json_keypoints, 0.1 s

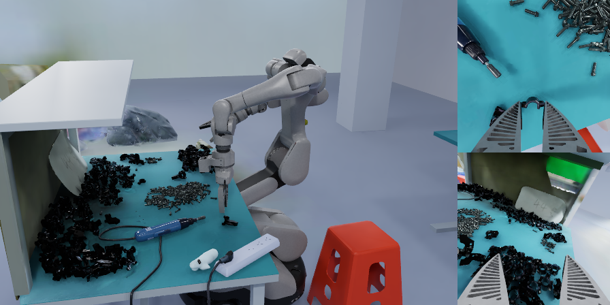R 352 -256 154, 91 1 -41, 14 -95 28, 119. L 477 342 41, -1 0 -100, -54 -84 0, 43. Camera 987 1732 810, -34 -88 -34, -93 36 0
{"right": {"points": [242.5, -257.8, 203.3, 342.5, -190.1, 135.1, 361.5, -322.4, 173.5]}, "left": {"points": [477.7, 341.7, 161.3, 460.2, 315.3, 41.4, 494.1, 368.4, 41.3]}}

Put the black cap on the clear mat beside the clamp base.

{"left": {"points": [470.4, 342.7, 161.1, 465.6, 334.5, 41.0, 476.6, 351.1, 41.1]}}
